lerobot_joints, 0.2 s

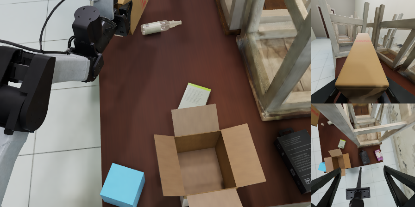R joints -14 78 99 -84 -6 -12, 278 -360 496, 48 0 -88, -1 -100 0, 98. L joints -16 157 106 47 4 -6, 677 109 241, 94 -33 -6, -33 -94 10, 46. Camera 0 -4 850, 51 2 -86, 1 -100 -1
{"right_j1.pos": -13.6, "right_j2.pos": 77.7, "right_j3.pos": 99.4, "right_j4.pos": -83.8, "right_j5.pos": -6.1, "right_j6.pos": -11.7, "right_grip.pos": 100, "left_j1.pos": -16.0, "left_j2.pos": 157.0, "left_j3.pos": 106.4, "left_j4.pos": 47.4, "left_j5.pos": 3.8, "left_j6.pos": -5.6, "left_grip.pos": 47}

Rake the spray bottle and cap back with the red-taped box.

{"right_j1.pos": -13.6, "right_j2.pos": 77.7, "right_j3.pos": 99.4, "right_j4.pos": -83.8, "right_j5.pos": -6.1, "right_j6.pos": -11.7, "right_grip.pos": 100, "left_j1.pos": -18.6, "left_j2.pos": 165.2, "left_j3.pos": 118.6, "left_j4.pos": 36.8, "left_j5.pos": -1.6, "left_j6.pos": -3.9, "left_grip.pos": 0}
